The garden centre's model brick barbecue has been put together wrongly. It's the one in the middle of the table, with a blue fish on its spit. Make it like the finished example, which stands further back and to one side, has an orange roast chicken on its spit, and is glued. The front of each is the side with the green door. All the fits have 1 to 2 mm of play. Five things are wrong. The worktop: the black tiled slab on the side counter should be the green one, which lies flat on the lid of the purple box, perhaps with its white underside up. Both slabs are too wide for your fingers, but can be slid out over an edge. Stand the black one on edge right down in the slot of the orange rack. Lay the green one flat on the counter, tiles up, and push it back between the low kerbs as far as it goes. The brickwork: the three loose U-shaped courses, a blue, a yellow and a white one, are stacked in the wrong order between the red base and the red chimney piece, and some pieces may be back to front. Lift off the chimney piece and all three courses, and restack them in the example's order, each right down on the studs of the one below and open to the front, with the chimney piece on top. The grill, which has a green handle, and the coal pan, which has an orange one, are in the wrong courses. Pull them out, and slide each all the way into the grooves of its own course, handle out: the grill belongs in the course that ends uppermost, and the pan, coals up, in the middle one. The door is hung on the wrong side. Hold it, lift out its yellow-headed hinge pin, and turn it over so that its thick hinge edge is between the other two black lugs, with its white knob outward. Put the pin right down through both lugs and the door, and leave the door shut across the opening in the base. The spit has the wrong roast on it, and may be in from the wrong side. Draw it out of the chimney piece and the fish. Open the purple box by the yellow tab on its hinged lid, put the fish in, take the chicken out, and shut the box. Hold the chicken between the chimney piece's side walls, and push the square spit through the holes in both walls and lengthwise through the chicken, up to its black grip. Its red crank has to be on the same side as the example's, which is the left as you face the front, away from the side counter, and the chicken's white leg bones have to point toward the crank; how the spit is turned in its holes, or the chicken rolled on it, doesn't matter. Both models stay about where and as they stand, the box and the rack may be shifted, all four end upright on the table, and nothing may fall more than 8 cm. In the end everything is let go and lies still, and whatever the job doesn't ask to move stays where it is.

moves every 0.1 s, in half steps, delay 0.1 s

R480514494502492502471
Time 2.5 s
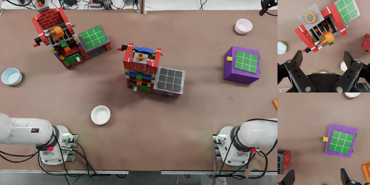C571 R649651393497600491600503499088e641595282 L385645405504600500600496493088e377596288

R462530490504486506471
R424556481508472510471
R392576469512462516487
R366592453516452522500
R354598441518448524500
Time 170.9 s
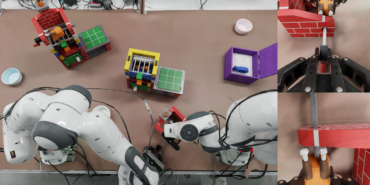C571 R559760281507598516428493569045e615598272 L531758254551562559572506431019e443629277

L536496526
L536496528
L540496532
L544496536504498496490
L546496540504498496490
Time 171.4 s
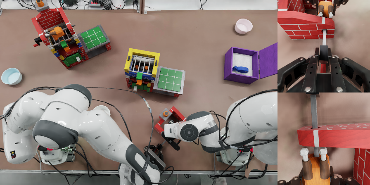C571 R559760281507598516428494570045e615598272 L532758255551563558572505431019e443629277

L550496544504498496490
R498498500 L546498544506498496490
R496496500 L548498546506498496490
R496498500 L546498544508498496490
R496498498 L544498542508496496490
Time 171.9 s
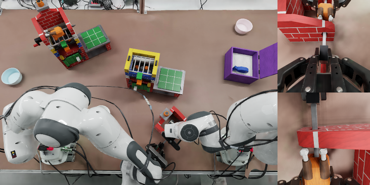C571 R560760281507598516428494570045e616598272 L535758257552564557572504430019e443629279

R496498498 L542498540506496496490
L542500538506496496490
L542500538506496496490
L538500536508496496490
L536500532508496496490
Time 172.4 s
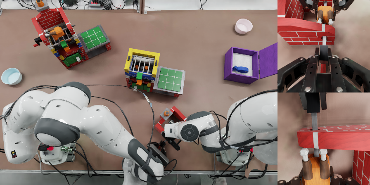C571 R559760281507598516428493570045e616598272 L537757259552564557572504430019e443629279

L534500530508496496490
L532500528506496496490
L532500528506496496490
L530502526506496496490
L528502524506496496490
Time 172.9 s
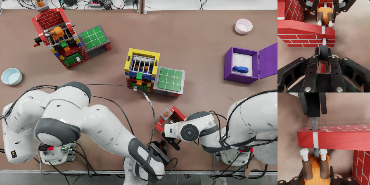C571 R559759281507598516428493569045e616598272 L538757261552563558572504430019e443629280

L518504516504496498490
L506506504
hold
hold
hold
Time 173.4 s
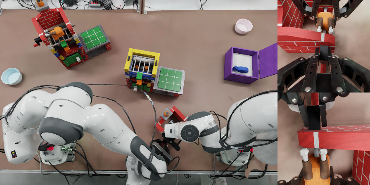C571 R559759281507598516428493569045e616597272 L541757263552561559572505431019e444631280

R498502500500500500514
R498502500500500500510
R498502500500500500510
R498502502500500500506
R504502510 L498502490
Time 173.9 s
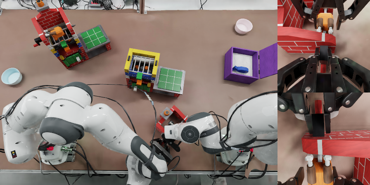C571 R558759279505599516427493568055e616597271 L542757265552561560573505432019e444631280

R506504514 L494502488
R506504514 L492500488
R506504514 L492500488
R506504512 L492500488
R506502510 L492500488
R504502506 L492500488
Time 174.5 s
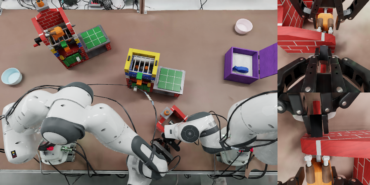C571 R559759280506599516428493569055e616597272 L542757265552561561573505432019e445632280

R504502504 L492500488
R504492498 L494500490
R504482494 L496500492
R502454486 L498498494
R502426480 L498498494
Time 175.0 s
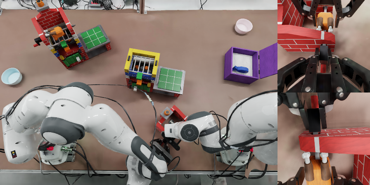C571 R559759281507599516429494570055e618597271 L542758264552561560573505432019e445632280

R504402472 L498498494
R510388466506496504500 L498498496
R516396468506496504500
R520410474506498506500
R518430484504500504500
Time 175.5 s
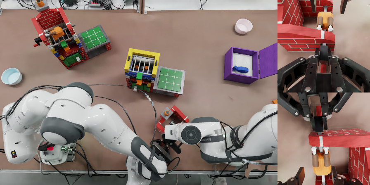C571 R559745277508598516430494571055e632594262 L541758263552561560573505432019e445632280

R514446492504504504500
R502440510508514502500
R492430522512524502500
R472398548518544504500
R454370570522558506500
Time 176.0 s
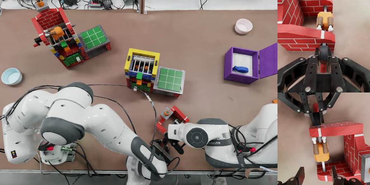C571 R560734279510597521436490576055e645595257 L541758263552561560573505432019e445632280

R431358594522564512500
R415358611520564516500
R397382623512558522500
R387404627504552526500
R385420631498548524500
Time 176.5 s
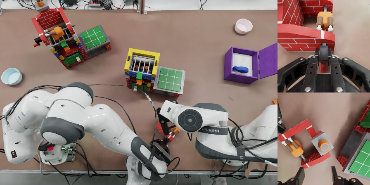C571 R548710297509596526472477593055e647595254 L541758263552561560573505432019e444632280

R383428635492546520500
R391424635490544510500
R401416633490544502500
R407420639486538496500
R409424647486534496500
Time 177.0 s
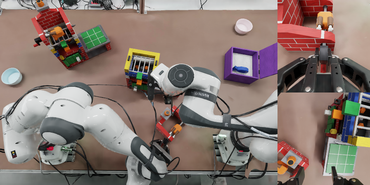C571 R532690325505598521505478597055e634595264 L541758263552561560573505432019e444632280

R409446663482526498500
R407466673480520500500
R407488671476512504500
R407502663476506506500
R413510635476502508500
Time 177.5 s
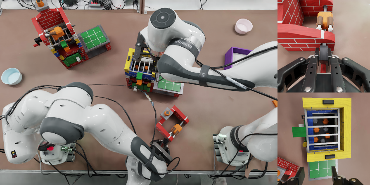C571 R523680353507599514519485597055e620598280 L541757263552561559573505432019e444632280

R421512611478500508500
R429512581480498508500
R436508562482496508500
R446520544484496508500
R454532534488496506500
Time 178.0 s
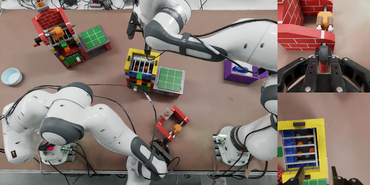C571 R515682373503600505521494598055e607607297 L541757263552561559573505432019e444632280

R464548520490496506500
R470560508490496504500
R472558502492496504500
R470556500494496506500
R472552500496496506500
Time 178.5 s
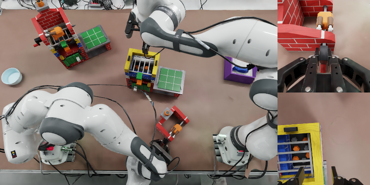C571 R513688376504600502521498598055e604611301 L541757263552561560573505432019e444631280

R476552498496496506500
R478550496496496506500
R480548496496496506500
R480542496496496506500
R482538496496496506500
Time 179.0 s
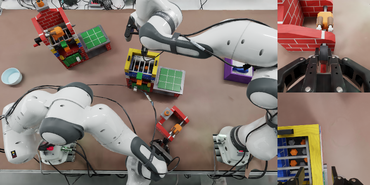C571 R512695377503600501521498598055e603612303 L541757263552561560573505432019e444631280

R482530498496498506500
R482524498496498506500
R482520498498498506500
R480518498498498506500
R480518498496498506500
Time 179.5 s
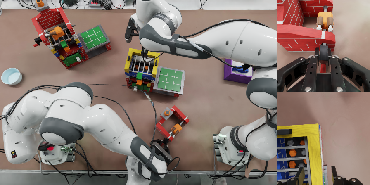C571 R512697377503600501521498598055e603612303 L541757263552561560573505432019e444631280

R484516496496498504500
R488512498
R492506500
R494500500
R496496500
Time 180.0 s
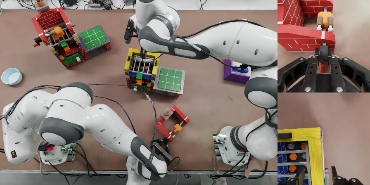C571 R510699376501600500520500598055e602613304 L541757263552561560573505432019e444631280

R498494500
R498494500
R498494500
R498496500
hold
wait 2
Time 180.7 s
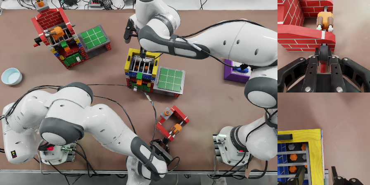C571 R509699376501600500520500598055e602613304 L541757263552561560573505432019e444631280

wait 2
R502500500500500500460 L500502500500500500536
R502500500500500500460 L500502500500500500536
R502500500500500500460 L500502500500500500536
R502500500500500500461 L500502496500502500527
R504500500500500500478 L500504492498502500513
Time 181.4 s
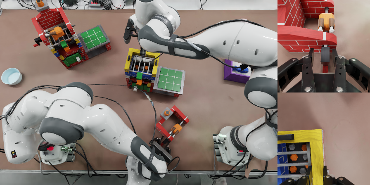C571 R509699376501600500520500598023e602613303 L541757264551560561573505432048e444631280

R504502500500500500478 L502504492
R504500500500500500478 L502502492
L502502492
L502502494
L502502496
L502502496
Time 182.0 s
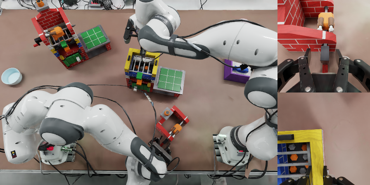C571 R509699376501600500520500598023e602613303 L541757264552561561573506432055e444631280

hold
R504492500 L492488486
R504484500 L480474474
R504470500 L468460464
R504454500 L460450460
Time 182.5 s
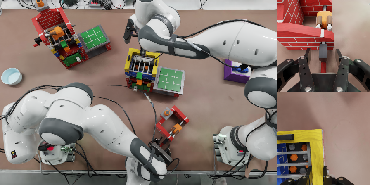C571 R509699376501600500520500598023e602613303 L540757261552562559573505431055e444631279

R506438502500498500490 L460446470500496498500
R506424502 L462446484500494498500
R516428502502492502490 L466452506496488498500
R526440500500488502490 L468458524492482498500
R558458500500474502490 L464448556480468496500
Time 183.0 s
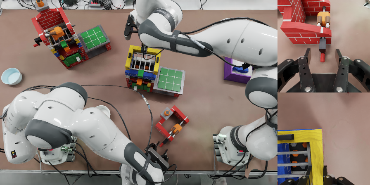C571 R511691377501600500516500599023e604612303 L535749256550563559574503433055e438623279

R588472499500464500490 L461438580468456494500
R632486499500450500490 L455418608454442490500
R662494497500440502490 L449400628446434488500
R680504499502436504490 L447388640444428484500
R690512497504436504490 L447382644446426480500
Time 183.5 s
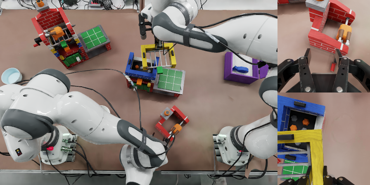C571 R529691381502600498488502599023e612606300 L529738271534576555591488461055e427614284

R688526497504440504490 L451382642450426478500
R682536497504442504490 L457384638454426476500
R670554503504450504490 L465388638456426474500
R662568509506458504490 L471392640458426472500
R646586515506470504490 L465402644456424474500
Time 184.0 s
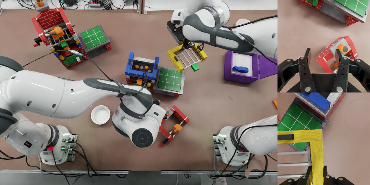C571 R568701386502600498449503586023e625599291 L522715301521591536592470524055e404600283

R632600519506478504490 L459410646456420474500
R614610523504490504490 L447424648452418478500
R600618527 L441432648450418478500
R572614533504506502490 L443442636452424482500
R550612538504514502490 L445448624454430486500
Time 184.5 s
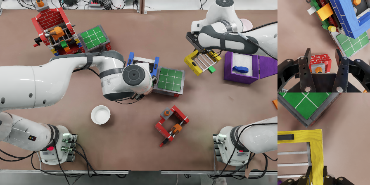C571 R591720390501600498443502582023e629599293 L513703326520596518564474572055e395597277

R520596534504522500490 L455458596458444490500
R500582530504528500490 L465464576462454492500
R480558524504532500490 L474472556468466492500
R470540522504532500490 L482476544472472494500
R466520520504526500490 L490484534476478494500
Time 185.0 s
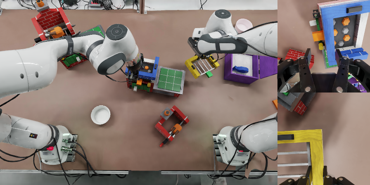C571 R597739394501600498455502589023e627603303 L502697345523597503532489594055e393596279

R464508520504522500490 L496490526480482496500
R466508518504518502490 L506510520482488496500
R470512518504514502490 L514528514484490498500
R474534516504510502490 L522542508486494498500
R476552514504508500490 L528548506488496498500
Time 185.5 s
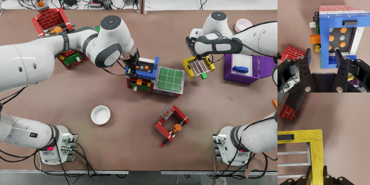C571 R595742394501600498466502594023e626606306 L499698349524597499522496597055e392597281

R476558514504506500490 L530546508492498496500
R478558512 L528544506494498498500
R480544514 L526542504
R482532514 L524542504
R482522516 L522540504
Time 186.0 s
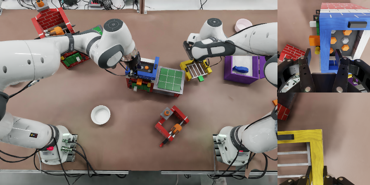C571 R594754394501600498467502595023e623610312 L502705349525597495520500598055e394598287

R482518516 L522538504
R482518514 L518534504
R482520514 L518530506
R482518514 L514522506
R482516514 L512516508
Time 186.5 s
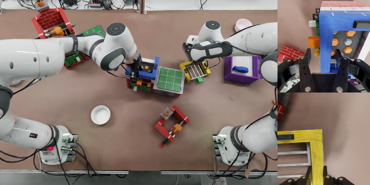C571 R594757394500600498468502595023e623611314 L503709348526597495521500598055e395599290

R482508514 L512512508
R482502514 L510512508
R482502514 L510512508
R482502514 L510512508
R482502514 L512510506
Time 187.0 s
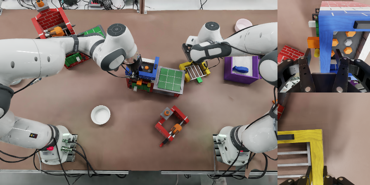C571 R594759395500600498468502595023e622612315 L503710349525597495520500598055e395599291

R484502512 L510506506
R490502508 L510502506
R496502504 L508496506
L504496504
L500496500
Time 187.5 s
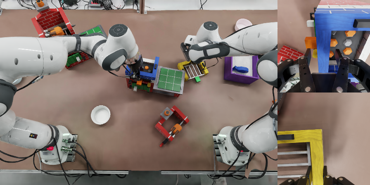C571 R592759396500600500469500595023e621613316 L505711349525597495520500598055e396600293

L498496498
L496498496
L496498496
L496498498
L494498498
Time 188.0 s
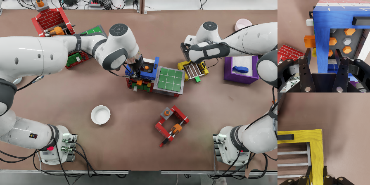C571 R592759396501600500469500595023e621613316 L505711350526597495521500598055e396600293

L494498498
L496498498
L496498500
L496498500
L498498500500500500460
L498498500500500500460
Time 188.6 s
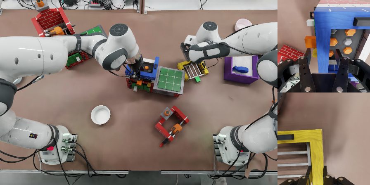C571 R592759396501600500469500595023e621613316 L505711349525597494521500598055e396600293

L498498500500500500460
L498498500502500500461
L498498500502500500477
L498498500502500500477
L498498500502500500477
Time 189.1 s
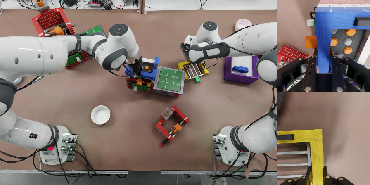C571 R592759396501600500469500595023e621613316 L505711349525597494521500598023e396600293

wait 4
L498488500
L498480500
L498468500
L498458500
L498450500
L500444498
L498448498496502498490
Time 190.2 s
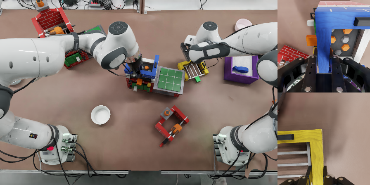C571 R592759396501600500469500595023e621613316 L504705350524597497521498598023e395599289

L496456498494504496490
L480472496492512496490
L464484494492520496490
L424492491492538496490
L388498487494552496490
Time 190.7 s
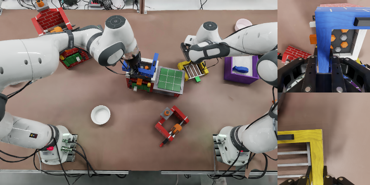C571 R592759396501600500469500595023e621613316 L499700349523597494530499595023e393597283

L350504481496570496490
L326506477498580496490
L332510471498582494490
L346514467498582494490
L378522469498576492490
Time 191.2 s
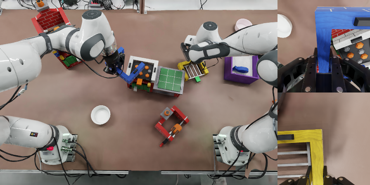C571 R592759396501600500469500595023e621613316 L472702348516597483568502573023e388595273

L404530471496570492490
L420558497496572492490
L426584521496578494490
L430614556496580496490
L441638584494580496490
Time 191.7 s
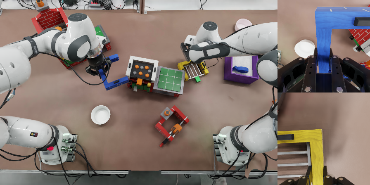C571 R592759396501600500469500595023e621613316 L450709346507597478594501534023e386595271

L459650600492572496490
L473652606490564496490
L489634600490552494490
L499614590490544494490
L505596574492534494490
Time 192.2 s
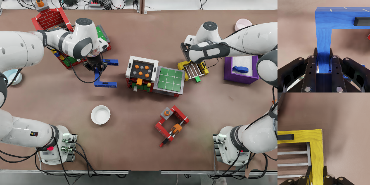C571 R592759396501600500469500595023e621613316 L439732361496597477600503494023e388599293

L506584560494528494490
L510582542496520494490
L510586528496514494490
L510582518496510494490
L512576512496508494490
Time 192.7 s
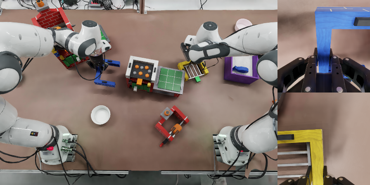C571 R592759396501600500469500595023e621613316 L437746370493597476598503482023e389605308

L512566510496508496490
L512556510496506496490
L512550508496506496490
L514548508496504496490
L514546508496504496490
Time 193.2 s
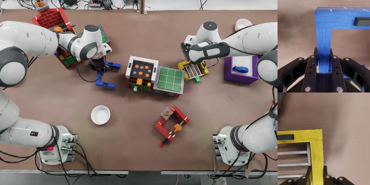C571 R592759396501600500469500595023e621613316 L437754370493597476598502481023e390609314

L514548506496504496490
L512546506
L512544506
L512536506
L514530506
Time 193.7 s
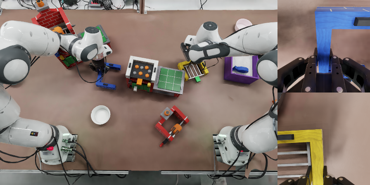C571 R592759396501600500469500595023e621613316 L437758370494597475598502480023e390611316

L514526506
L514524504
L512524504
L512524504
L512522502
L510518502
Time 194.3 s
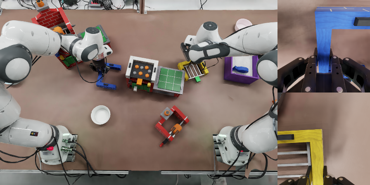C571 R592759396501600500469500595023e621613316 L438759371494597475598501480023e391612318

L508510502
L504502500
hold
L500498498
L498498498
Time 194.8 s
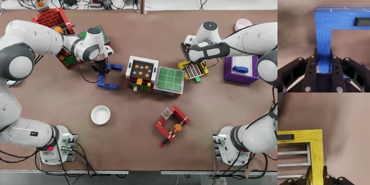C571 R592759396501600500469500595023e621613316 L439761371495596474598500479023e391614320

L498498498
L498498498
L498498498
L498498498
L498498498
L498498498
L498498498500500500532
L498498498500500500532
L498498498500500500532
L498498498500500500524
L498498498500500500511
